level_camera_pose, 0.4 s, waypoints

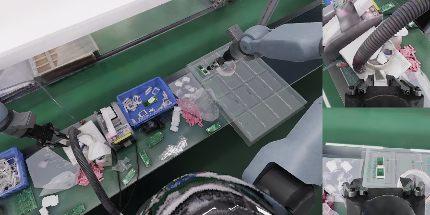R 258 790 621, -25 91 34, 80 0 59, 84. L -382 788 229, 38 93 -1, -2 0 -100, 27. Camera 918, 0 90 44, 100 0 0
R565698405475591534580500559084 L404697307538593499498500400027

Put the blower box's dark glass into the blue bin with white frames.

L404674310540591508519501402000
